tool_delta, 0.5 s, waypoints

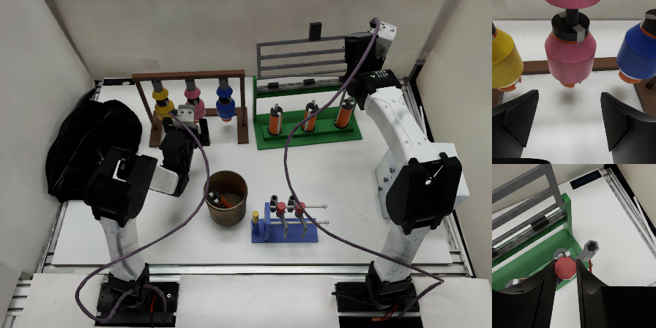R 304 681 692, 41 46 79, 89 -1 -46, 20. L -178 849 666, 7 8 99, 100 -1 -7, 73. Camera 954, -1 85 52, 100 2 0

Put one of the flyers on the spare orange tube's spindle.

R513498517479508512480 L501500500500499501501
